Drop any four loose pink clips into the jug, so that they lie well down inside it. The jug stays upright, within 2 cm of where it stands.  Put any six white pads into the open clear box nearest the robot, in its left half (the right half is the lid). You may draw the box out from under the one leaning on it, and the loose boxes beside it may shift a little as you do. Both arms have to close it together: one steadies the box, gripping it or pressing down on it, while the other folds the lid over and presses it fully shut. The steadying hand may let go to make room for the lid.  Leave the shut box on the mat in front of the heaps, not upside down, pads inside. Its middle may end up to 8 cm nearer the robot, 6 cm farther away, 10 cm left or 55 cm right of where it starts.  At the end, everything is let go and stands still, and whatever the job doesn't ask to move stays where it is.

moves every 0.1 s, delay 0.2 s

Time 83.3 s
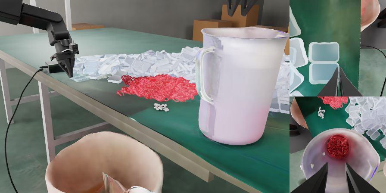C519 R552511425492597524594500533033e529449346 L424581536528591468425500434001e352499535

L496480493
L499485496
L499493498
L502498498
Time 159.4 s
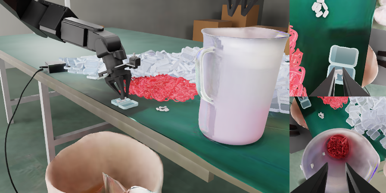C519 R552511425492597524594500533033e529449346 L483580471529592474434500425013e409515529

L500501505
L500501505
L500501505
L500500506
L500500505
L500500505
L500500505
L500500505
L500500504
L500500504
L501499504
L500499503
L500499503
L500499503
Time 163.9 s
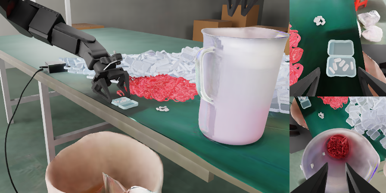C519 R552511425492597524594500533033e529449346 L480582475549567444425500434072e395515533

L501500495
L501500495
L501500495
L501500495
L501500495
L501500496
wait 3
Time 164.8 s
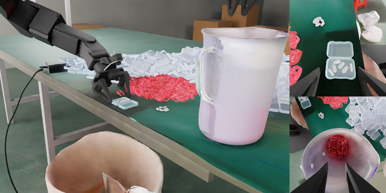C519 R552511425492597524594500533033e529449346 L480582474549567444424500435072e395516533

R486501506503501501467 L500500499500500500477
R472501513507503501467 L499500498500501500477
R460501514508500501482 L498500497500501500488
R471500507504498501500 L499500497500500500494
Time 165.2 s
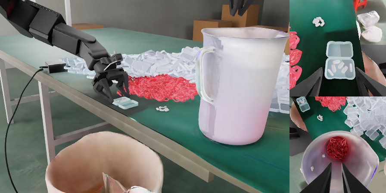C519 R549511429493595529596499528000e529449345 L480582474549567443424500435055e395516532

R472502508504498501500 L499500497500500500494
R469502513506502501500 L499500497500500500494
R459504513507500502500 L499500498500500500504
R470504506504498502500 L499500498
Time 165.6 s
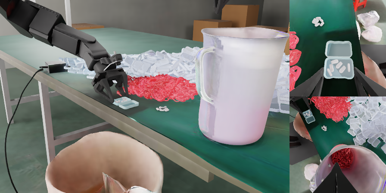C519 R537510435493592539597497524000e528450342 L480582474549567444424500435055e395516532

R472507505504499501500 L499500498
R471509511507503501500 L499500498
R459513512507500502500 L499500498
R470509506504498502500 L499500498
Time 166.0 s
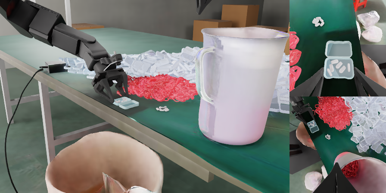C519 R529512439494588546598496520000e528451341 L480582474549567444424500435055e395516532

R473512506505498502500 L499500498
R474517512508502501500 L499500498
R463526510507501503500 L499500498
R469517505503498503500 L499500498
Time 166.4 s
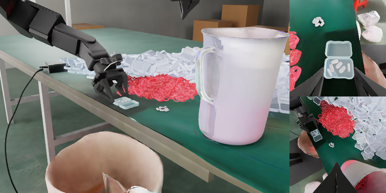C519 R521516443496583556599494515000e529454342 L480582474549567444424500435055e395516532

R473521504503498502500 L499498498
R479527508507501501500 L499496499
R470539505505500504500 L500494500
R475526502502498504500 L501495501
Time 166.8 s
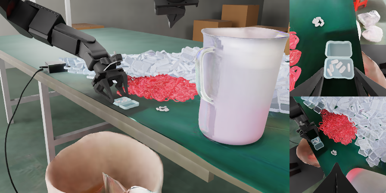C519 R514523448498576565599493512000e531459345 L480582473549567444424500435055e395516532

R480524502502498503500 L502492503
R486529505506502502500 L502489504
R478543503504501504500 L503486505
R481530500501499503500 L503488506
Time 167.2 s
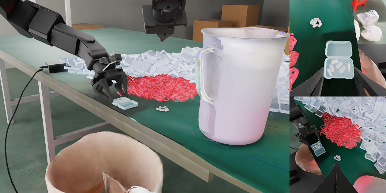C519 R509533450498570572599494509000e533466350 L479581472547567443423500436055e395516532

R485526502502500502500 L504487508
R489529506507502501500 L505484510
R481543503505501504500 L505482511
R489532500 L505485512
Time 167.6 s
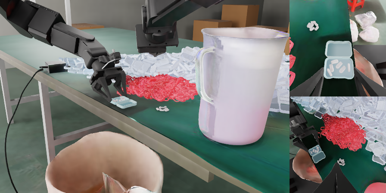C519 R503542453497563578600495507000e534475355 L479579470546567442423498436055e395516533

R495529501501502501500 L505487512
R494531506506503500500 L505487511
R487544504505503502500 L505485511
R489532500 L505487512
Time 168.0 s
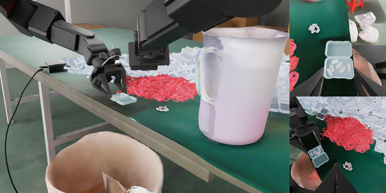C519 R500553455499556583600497503000e534485359 L479576470546567442423498437055e395514533

R494529501501502501500 L505490512
R495528505505503501500 L505492511
R490535503503502502500 L505492511
R492528503502501501500 L505492511
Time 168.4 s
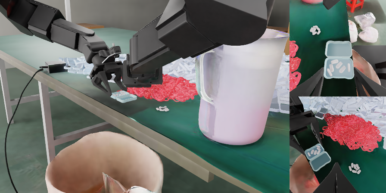C519 R497564456500551586600499500000e533495363 L479575470546567442423499437055e395514534

R499517503502502499500 L505492511
R501515504 L505492511
R498513505 L503495509
R499512505 L501498504
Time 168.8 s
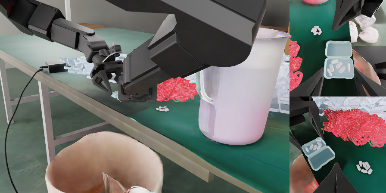C519 R494572457501549587600500498000e531503367 L480574472547567443423500436055e394513534

R499510504
R500510503
R499510504
R499510504
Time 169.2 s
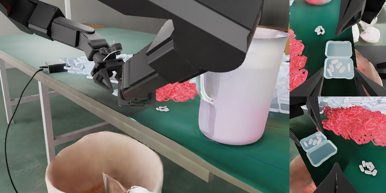C519 R494575458501549587600500499000e530505369 L480573473548567443423500436055e394513534

R499509503
R500506502
R500504501
R499503501
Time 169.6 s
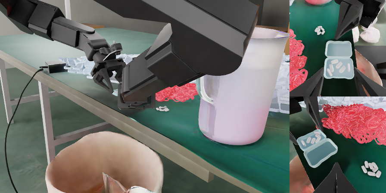C519 R494577459502549587600499499000e530507370 L480573473548567443423500436055e394513534

R499503501
R499503501
R499502501
R499502501
hold
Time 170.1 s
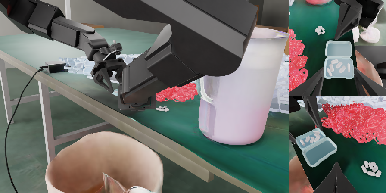C519 R494578459502549587600499498000e529507370 L480573473548567443424500436055e394512534

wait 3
R499503502
R498506503
R494505507
R492503510
R491500511
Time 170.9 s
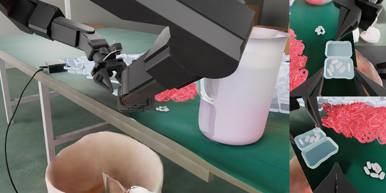C519 R493579461502549587600500498000e529509372 L480573473548567443424500436055e394512534

R493500508500499500500
R497501502 L500504500
L500507499
R498499501 L499513498
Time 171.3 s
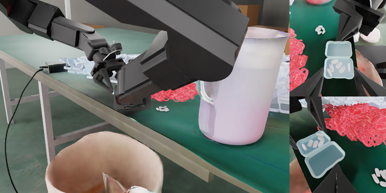C519 R491580464502548587600499499000e528511375 L480573473548567443424500435055e394512534

R498498502 L498518498
R497498502 L497522499
R497498503 L497523496
R496498503 L497521493
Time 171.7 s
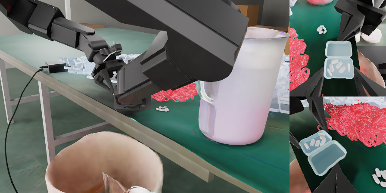C519 R491580464501549587600499499000e528511375 L480576475550566444424502435055e394513534

R495498503501499501500 L497519492
R493494504501498501500 L498515492
R493492504 L498512492
R492488507500498500500 L498509492
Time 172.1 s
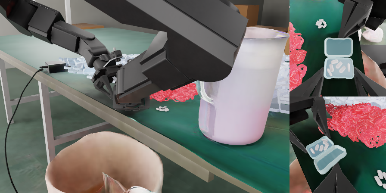C519 R490580465501549587600500499000e528511376 L480580475550567444425501434055e394515533

R488484509501497500500 L498508492
R485482511502496501500 L498508493
R487484511502497500500 L498507493
R494488507 L498508493
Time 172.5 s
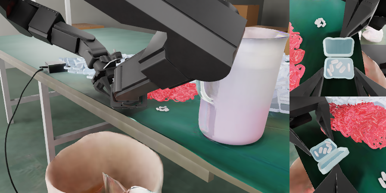C519 R487578466499550587600500501000e528511377 L480580475550566444425501434055e394515533

R493491506502497500500 L498508494
R493492506502497500500 L498508493
R493493507 L498508493
R493495507 L498508493
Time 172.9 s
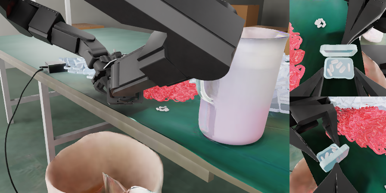C519 R484577468497549587600501503000e528512380 L480580475550566444425501434055e394515533

R493497506 L498508493
R492498506500497500500 L498507492
R494498504 L498507492
R497497503 L499505492
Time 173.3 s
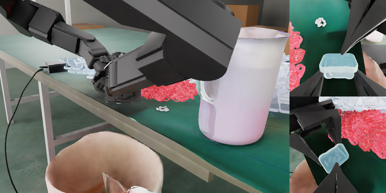C519 R482576470497549587600501504000e527512381 L480581475549567444425501434055e394515533

R499497503 L499505492
R499497503 L499505492
R499497503 L499505492
R499497503 L499505492
R499497503 L499505492
R500498502 L500504493
